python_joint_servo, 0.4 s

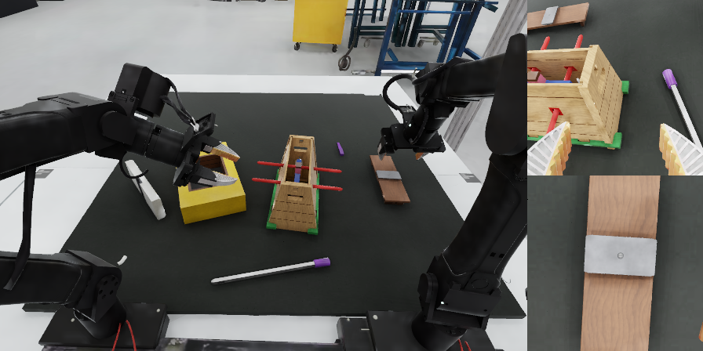R joints -7 98 72 -42 -2 -9, 390 -332 130, 37 -2 -93, 2 -100 3, 87. L joints -23 57 45 -33 47 52, 192 71 238, 15 -85 -50, -97 -3 -23, 46. Camera -208 -4 563, 76 3 -65, 4 -100 0
right.servo_j([-0.115, 1.712, 1.259, -0.734, -0.036, -0.160])
right.gripper.move(0.087)
left.servo_j([-0.410, 0.992, 0.777, -0.574, 0.813, 0.913])
left.gripper.move(0.046)

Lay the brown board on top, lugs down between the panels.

right.servo_j([-0.128, 1.802, 1.202, -0.563, -0.037, -0.099])
